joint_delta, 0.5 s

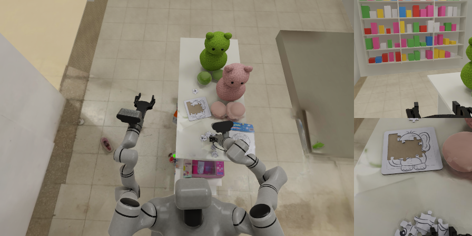R joints 39 101 -103 -111 -145 -99 220, 403 -131 17, 45 14 -88, 24 -97 -4, 25. L joints -23 -122 67 123 158 68 -173, 527 234 211, 96 -12 -26, -13 -99 -2, 62. Camera 23 60 1119, 40 2 -92, 4 -100 0

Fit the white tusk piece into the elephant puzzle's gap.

R668497534708521539455499
